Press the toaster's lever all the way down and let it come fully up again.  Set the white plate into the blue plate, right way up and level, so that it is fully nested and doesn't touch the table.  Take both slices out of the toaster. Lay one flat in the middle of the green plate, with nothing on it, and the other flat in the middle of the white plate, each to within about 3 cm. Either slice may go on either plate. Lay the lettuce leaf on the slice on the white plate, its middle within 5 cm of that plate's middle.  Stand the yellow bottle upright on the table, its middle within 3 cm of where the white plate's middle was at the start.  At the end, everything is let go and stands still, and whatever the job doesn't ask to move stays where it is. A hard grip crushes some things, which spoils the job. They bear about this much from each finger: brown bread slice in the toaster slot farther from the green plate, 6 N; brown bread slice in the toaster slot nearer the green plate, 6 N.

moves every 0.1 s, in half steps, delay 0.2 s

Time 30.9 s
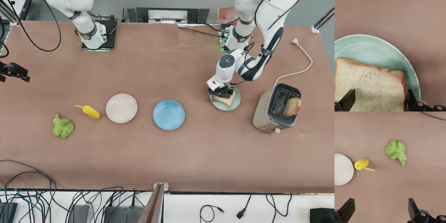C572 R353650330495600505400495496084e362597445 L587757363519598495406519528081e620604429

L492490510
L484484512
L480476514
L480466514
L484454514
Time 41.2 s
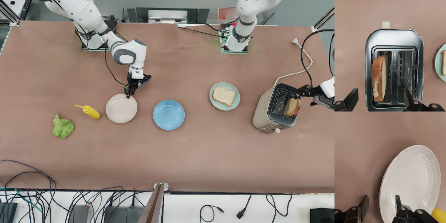C572 R438756359471581449461442429044e387612424 L668697329496600502409495540073e636600439

R502500502502500498460
R502500502502500498471
R502500502502500498485
hold
hold
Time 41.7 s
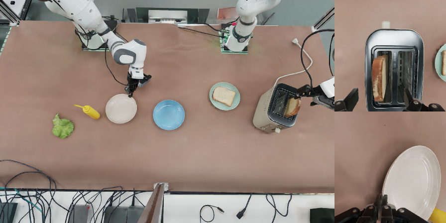C572 R438756359471581449461442429003e387612424 L668697329496600502409495540073e636600439

hold
hold
hold
hold
hold
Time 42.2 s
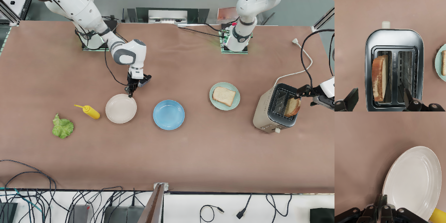C572 R438756359472581449461442429003e387612424 L668697329496600502409495540073e636600439

R498476502
R498452502
R508424500500498502497
R518396500498494502497
R554400495496484504497
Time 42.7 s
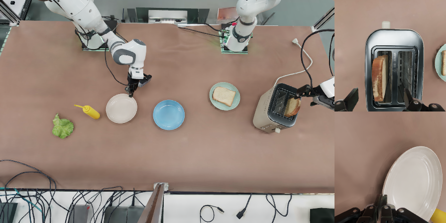C572 R440754359473583451459444428003e387611425 L668697329496600502409495540073e636600439

R584414495496478504497
R610444493498472506497
R626470493500470506497
R632488490500470508497
R636504488500472508497
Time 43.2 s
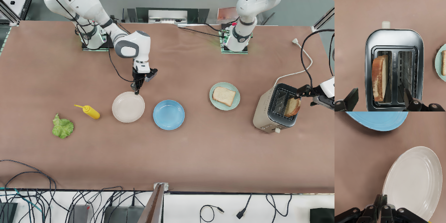C572 R456740357482582446469443424003e388608429 L668697329496600502409495540073e636600439

R620512485500476508497
R604514483500480508497
R566510481498486508497
R534504482496492508497
R512500484496496508497
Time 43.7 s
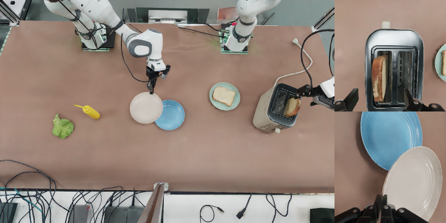C572 R478741357490583445480445419003e394613425 L668697329496600502409495540073e636600439

R502494486494496508497
R498492490494496508497
R498492490494498508497
R498492490494498508497
R498492490494498508497
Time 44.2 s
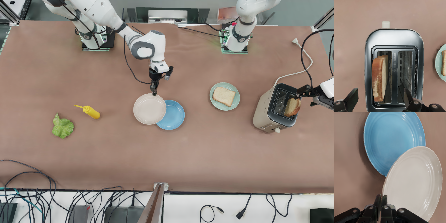C572 R480742356490583446481445419003e395616423 L668697329496600503409495540073e636600439

R498492490494498508497
R498492492494498508497
R498494492494498508497
R500494494496498506497
R502496494496498506497
R502496494496498506497
R502498494496498506497
R502498496496498504497
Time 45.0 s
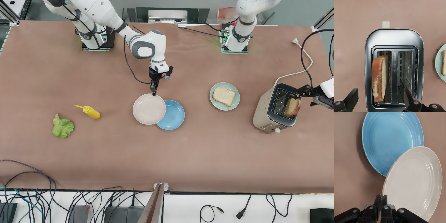C572 R479741356489583445481444419003e395616423 L668697329496600503409495540073e636600439

R502498496496498504497
R502498496496498504497
R502498496
R502498496
R502498496
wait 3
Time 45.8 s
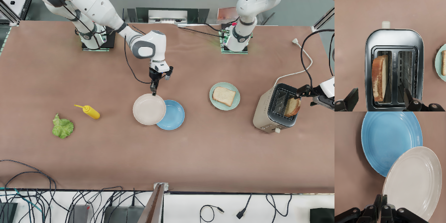C572 R479741355488582444483442420003e395616423 L668697329496600502409495540073e636600439

hold
hold
hold
hold
R526502498502500500497
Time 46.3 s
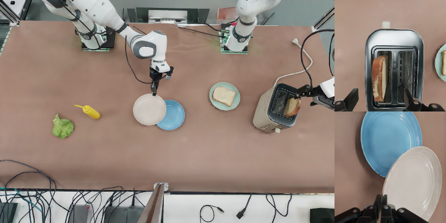C572 R479741355488581443483442420003e397617423 L668697329496600502409495540073e636600439

R552504493504500500497
R578508491506500500497
R594512491508500500497
R602518491512500500497
R604522493514502500497
R598526493514502500497
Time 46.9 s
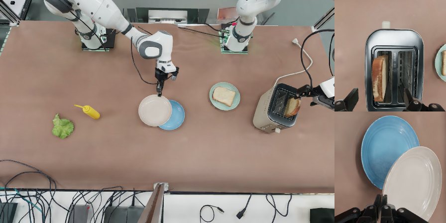C572 R491740353489581443484442420003e401622420 L668697329496600502409495540073e636600439

R594530493514504500497
R570540495512504500497
R550546497512502500497
R528544500510502500497
R512536500508502500497
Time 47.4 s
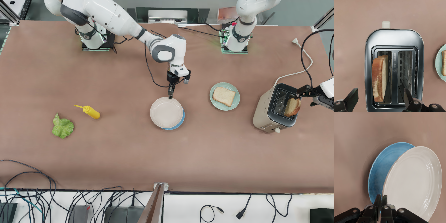C572 R506745352489583446484445418003e410634417 L668697329496600502409495540073e636600439

R504524500
R502514500
R504508502
R506508502
R506508502
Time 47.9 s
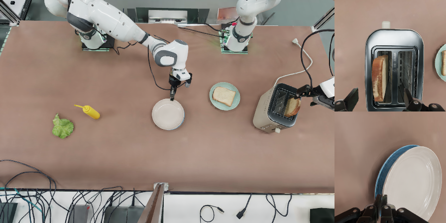C572 R507751351488585448483447417003e412639415 L668697329496600502409495540073e636600439

R506512502
R506510500
R506508500
R506506500
R506504500
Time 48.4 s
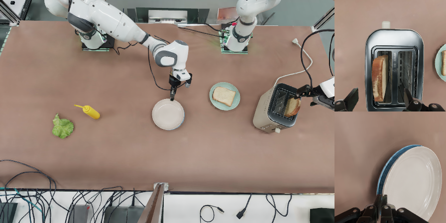C572 R507752352488584448484446417003e413639416 L668697329496600502409495540073e636600439

R504504500
R504504502
R504504502
R504504502
R504502502
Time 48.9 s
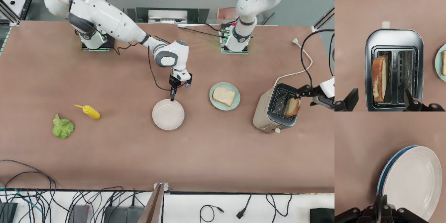C572 R507752351488584447484446417003e413640416 L668697329496600502409495540073e636600439

R504502502
R504502502
R504502502
R502504504
R502504504
R502502504
R502502504
R502502504
R502502504502498500514
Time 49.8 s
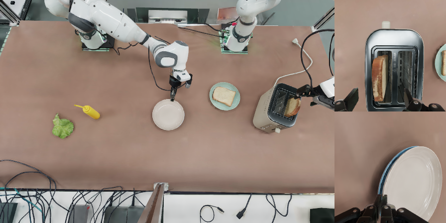C572 R507752351488585448483447417003e413640416 L668697329496600502409495540073e636600439

R500502504502498500507
R500502504502498500507
R500502504
R500500504
hold
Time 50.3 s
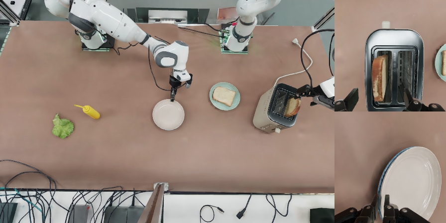C572 R508752351488585448483447417010e413640416 L668697329496600502409495540073e636600439

hold
hold
hold
hold
hold
